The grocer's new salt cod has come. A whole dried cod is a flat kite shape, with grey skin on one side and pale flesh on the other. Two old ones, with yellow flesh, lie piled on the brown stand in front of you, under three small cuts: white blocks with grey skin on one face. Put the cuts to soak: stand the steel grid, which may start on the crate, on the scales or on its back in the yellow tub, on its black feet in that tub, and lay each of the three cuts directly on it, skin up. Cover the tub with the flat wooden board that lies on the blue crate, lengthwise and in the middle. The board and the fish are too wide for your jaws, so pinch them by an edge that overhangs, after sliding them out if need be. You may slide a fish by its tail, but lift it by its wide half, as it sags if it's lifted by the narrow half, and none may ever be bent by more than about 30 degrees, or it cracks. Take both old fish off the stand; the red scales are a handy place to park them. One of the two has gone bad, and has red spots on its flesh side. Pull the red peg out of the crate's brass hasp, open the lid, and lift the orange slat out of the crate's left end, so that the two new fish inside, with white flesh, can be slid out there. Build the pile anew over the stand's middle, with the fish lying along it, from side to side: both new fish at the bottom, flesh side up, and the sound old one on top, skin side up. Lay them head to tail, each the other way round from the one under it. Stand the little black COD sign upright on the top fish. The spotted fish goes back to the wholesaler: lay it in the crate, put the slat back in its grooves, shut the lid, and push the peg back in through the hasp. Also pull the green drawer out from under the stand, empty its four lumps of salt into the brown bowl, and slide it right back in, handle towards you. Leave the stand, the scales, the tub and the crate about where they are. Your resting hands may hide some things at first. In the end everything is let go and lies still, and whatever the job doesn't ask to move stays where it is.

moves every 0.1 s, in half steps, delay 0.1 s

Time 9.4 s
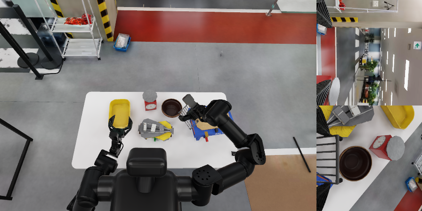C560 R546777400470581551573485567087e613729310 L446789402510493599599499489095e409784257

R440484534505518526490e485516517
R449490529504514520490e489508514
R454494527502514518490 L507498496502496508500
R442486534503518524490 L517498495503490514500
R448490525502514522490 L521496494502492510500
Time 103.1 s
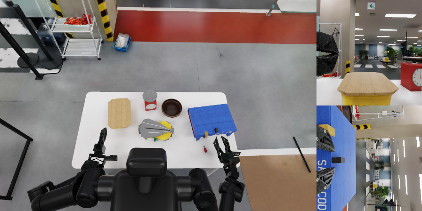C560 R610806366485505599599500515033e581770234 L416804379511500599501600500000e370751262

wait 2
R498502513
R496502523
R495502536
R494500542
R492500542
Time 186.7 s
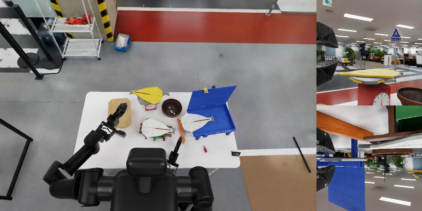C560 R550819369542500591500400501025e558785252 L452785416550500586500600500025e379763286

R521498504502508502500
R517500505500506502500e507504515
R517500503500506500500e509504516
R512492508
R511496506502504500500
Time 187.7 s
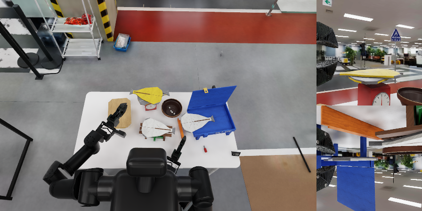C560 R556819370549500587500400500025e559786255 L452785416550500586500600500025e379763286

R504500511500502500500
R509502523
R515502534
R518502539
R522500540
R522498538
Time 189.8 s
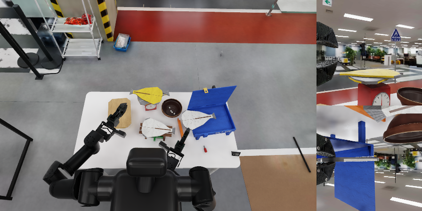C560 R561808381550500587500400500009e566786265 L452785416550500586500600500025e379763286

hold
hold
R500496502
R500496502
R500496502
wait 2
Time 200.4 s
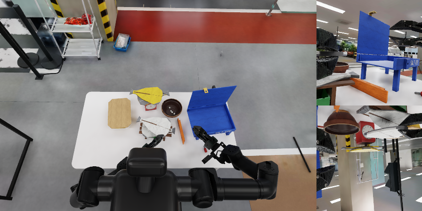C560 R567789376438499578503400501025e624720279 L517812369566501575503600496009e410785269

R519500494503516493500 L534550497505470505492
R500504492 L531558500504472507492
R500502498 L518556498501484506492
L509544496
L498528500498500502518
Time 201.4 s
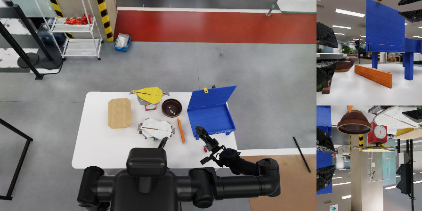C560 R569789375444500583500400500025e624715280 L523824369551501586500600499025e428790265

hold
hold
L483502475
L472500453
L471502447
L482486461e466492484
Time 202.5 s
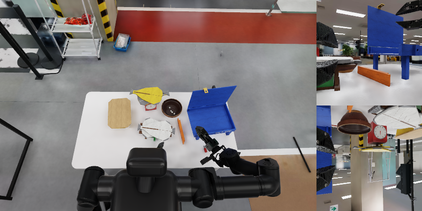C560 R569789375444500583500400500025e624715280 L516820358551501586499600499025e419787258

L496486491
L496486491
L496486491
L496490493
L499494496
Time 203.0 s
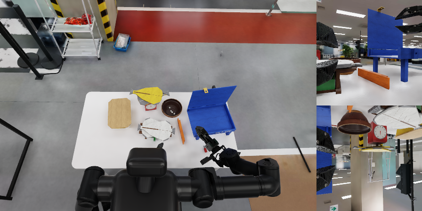C560 R569789375444500583500400500025e624715280 L515818356551501586499600499025e417786257

hold
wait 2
L494488524
L487476547
L481464569504498499500
L481462571504496499500
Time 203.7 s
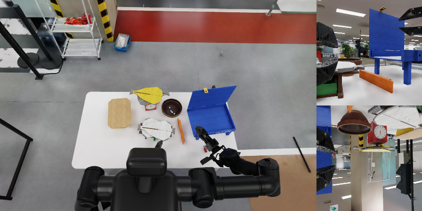C560 R569789375444500583500400500025e624715280 L514815361551502586499600498025e415787259

L481462569
L488474543
L487478547502496500500
L487480558500494500500
L480470575502492500500
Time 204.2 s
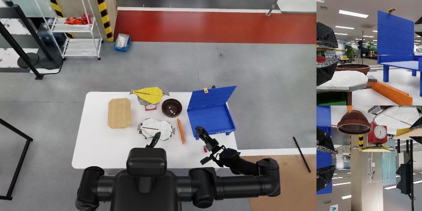C560 R569789375444500583500400500025e624715280 L510809375548501588499600499025e415787266

L489482547
L487488547500492500500
L485492560500490500500
L478484576502486500500
L485492550500492500500
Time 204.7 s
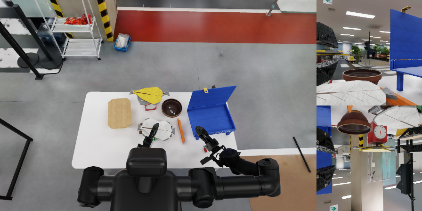C560 R569789375444500583500400500026e624715280 L506805391540501591499600499025e419789274

L487494547500490500500
L484498562500486500500
L481492571502484500500e529500551
L485496550502490500500e511498545
L493494538502494502500
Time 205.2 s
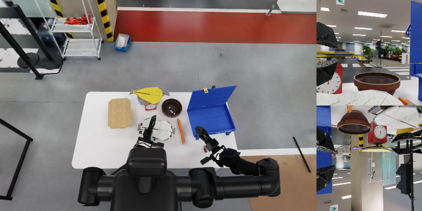C560 R569789375444500583500400500026e624715280 L502804404531500595500600500025e425789281

L493498536500492500500
L491496536500492500500
L492498530500494500500
L493498526500494500500e502494530
L494498522e498494531
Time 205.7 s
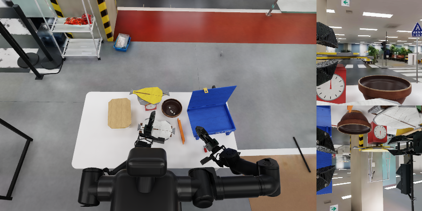C560 R569789375444500583500400500026e624715280 L499804412525501597500600499025e428789287

L499494516502498502500
L497498515
L497498515500496500500
L495498517
L498498513e495494525
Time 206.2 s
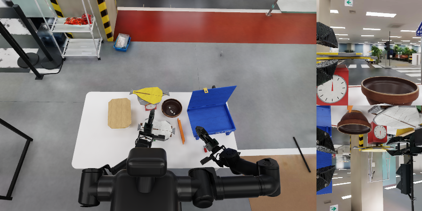C560 R569789375444500583500400500026e624715280 L499803415523501597500600499025e429788291

L497498507e492494522
L502494502
L502496500
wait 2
L505500513
L507502525
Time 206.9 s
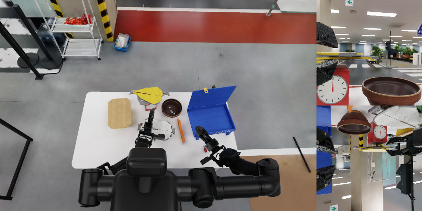C560 R569789375444500583500400500026e624715280 L499803417523500597500600500025e429787295

L507502537
L506502542
L507500544e511484545
L506500542e509482545
L508496529
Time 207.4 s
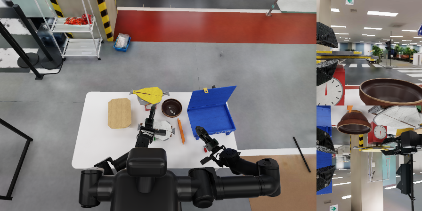C560 R569789375444500583500400500026e624715280 L501804426523501597500600499025e432785301

L505500515
L503504504500500500475
L500502502500500500475
L500502500500500500483
L500500500500500500492
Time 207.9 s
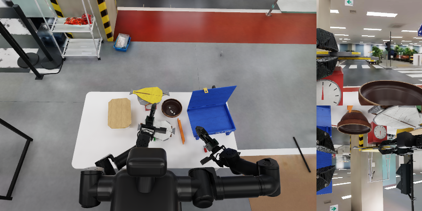C560 R569789375444500583500400500026e624715280 L501804428523500597500600500009e433784304

L500500500500500500492
L500500500500500500492
L500470500
L500440500
L502446502e479490518
L504474501e489492514
L504496499
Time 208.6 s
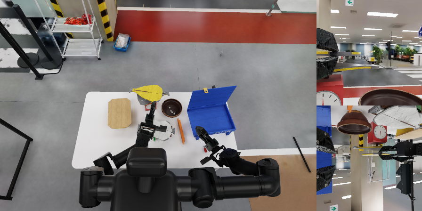C560 R569789375444500583500400500026e624715280 L501797428523501597500600499009e430783306

L502496500
L500496500
L500496500
L500496500
L500496500
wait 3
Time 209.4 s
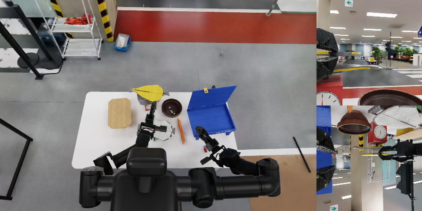C560 R569789375444500583500400500026e624715280 L502796428523500597500600500009e429783305

hold
L486486482498500490492
L475472464496498480492
L466466452493498475492
L467466447493498473492
L466464450493498475492
L468466449492498471492e463506458
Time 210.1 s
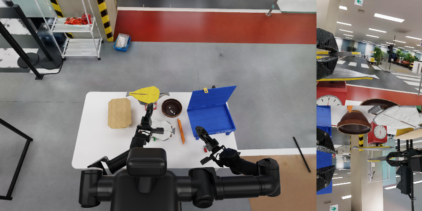C560 R569789375444500583500400500026e624715280 L495788418521500598517598496009e422785298

L465462448493498465492e466506454
L479474465495498476492
L480480471495498474492
L478480470491498467492
L477474468493498463492
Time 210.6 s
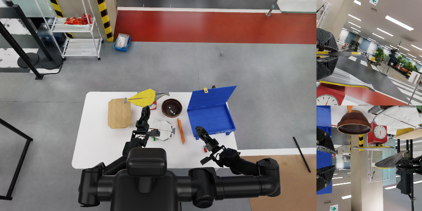C560 R569789375444500583500400500026e624715280 L488780408520500598545589491009e417787287

L480476471492498461492
L483480477492498461492
L484480479494498460492
L482482481495498462492
L482484481493498463492e503502465
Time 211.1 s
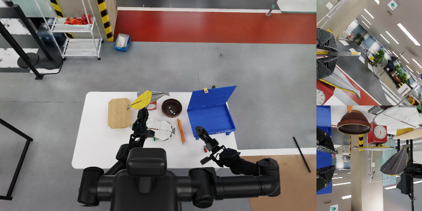C560 R569789375444500583500400500026e624715280 L484775402518499598572568487009e419789275

L482482481492498461492e504500469
L486480480494498460492
L484482481493496463492
L484484481493498463492
L484482483494498460492e502498471
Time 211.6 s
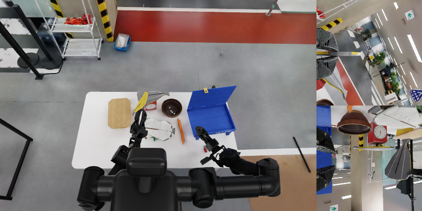C560 R569789375444500583500400500026e624715280 L481770397517500599591538485009e422789266

L485488485492496461492e497496476
L489488486495498462492
L491490485495498462492
L489500488495496462492
L492500491494496460492e495496485
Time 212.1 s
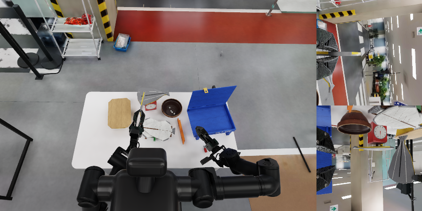C560 R569789375444500583500400500026e624715280 L478767394515500599599508485009e425788259

L495508493492498461492e485496495
L499508496495500464492
L499512496497498462492
L499522496495498462492e498498490
L495528495493498463492e483498497
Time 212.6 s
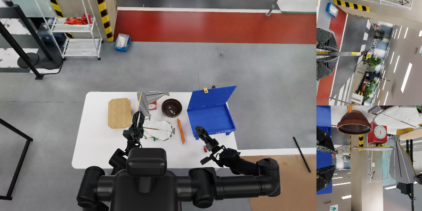C560 R569789375444500583500400500026e624715280 L478768392512499599595472488009e427788255

L495526497495498464492
L495530497495498462492
L493538495494500460492e493498493
L487542496495498462492e478498500
L489544498495500464492
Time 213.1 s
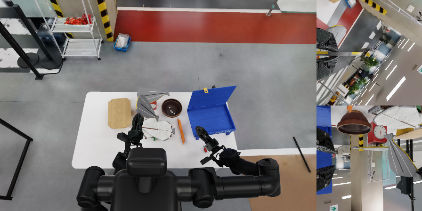C560 R569789375444500583500400500026e624715280 L475776392510500599578438492009e426787252

L495546495497500462492
L488550492497498462492e493498495
L493558485495498462492e485498499
L502556479497500464492
L510560469497500462492
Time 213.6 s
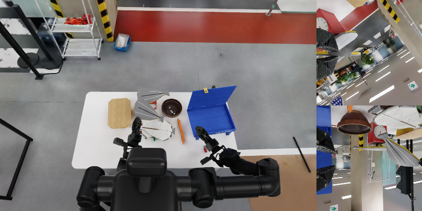C560 R569789375444500583500400500026e624715280 L473786390510499600555417494009e425787251

L509568464495498462492e506496487
L514568458495496466492e501498494
L524562456496498470492
L523550463497498476492
L519552462497498476492
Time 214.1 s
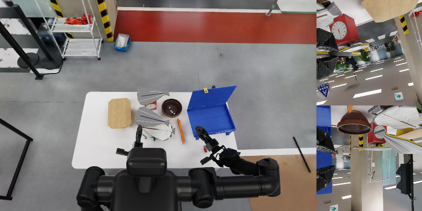C560 R569789375444500583500400500026e624715280 L477802380507499600525403497009e428786248

L518556458497498474492e502500500
L520556457495498476492e495502507
L524552465498498480492
L522556465500498478492
L514554469498498482492e505502505
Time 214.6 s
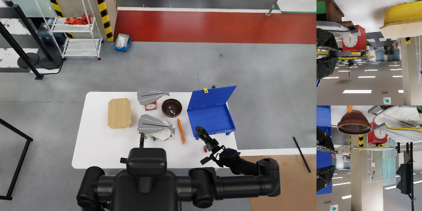C560 R569789375444500583500400500026e624716280 L481813372504499600505400498009e431786247

R476506511 L507546482497500495492e494506520
R452510524500504500500 L505534497
R435504533503506504500 L502522502502500500514
R431502534503504504500 L500510500500500500513
R434500536503504504500 L498500500500500500510e484506522
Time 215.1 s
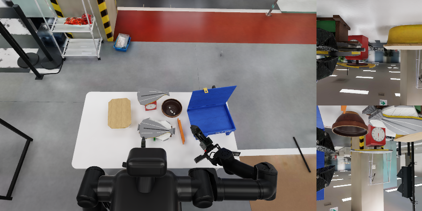C560 R558792380445502584498400501026e623726276 L482822369504500600500400500016e430786249

R456494525 Le478506525
R456496525503504504500 L495498485502510500500
R445506531 L488500470500520500500
R431504534501504504500 L470508461498524502500
R456500525503504504500 L479504476498514500500
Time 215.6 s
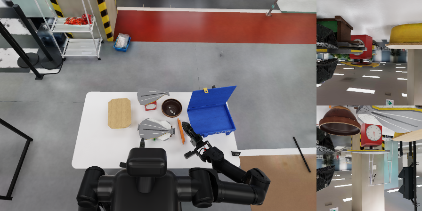C560 R547794386447502585498400501026e619741273 L481822365514499599500400499020e421785250

R456498523 L468502484498512500500
R445508529500504502500 L458498486498518498500
R433508534501506504500 L438498488500522502500
R454502523 L460496492500514502500
R456502523 L453490499
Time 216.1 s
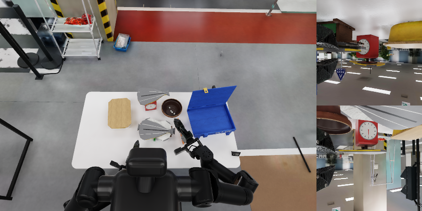C560 R532796393450500586500400500026e610757274 L471821362530499595500400498020e400777250

R447508531500504500500 L443482501498504498500
R431510534 L426478507
R451504522 L450486506498502502500
R456504523500504502500e457542511 L452488503498502500500
R447508531e444548517 L438484504498504500500
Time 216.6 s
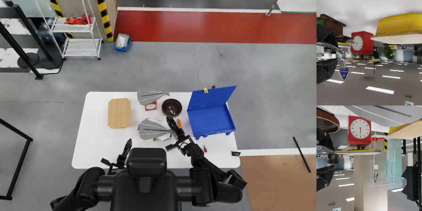C560 R522798399451500587499400500026e602767278 L460816363533499594499400499020e389770251

R429506534501504504500 L424478507
R454502523 L450486504
R451504522500502502500 L454488503498502500500
R447510531500504500500 L440484504498504498500
R429508532500504502500 L424478509498504502500
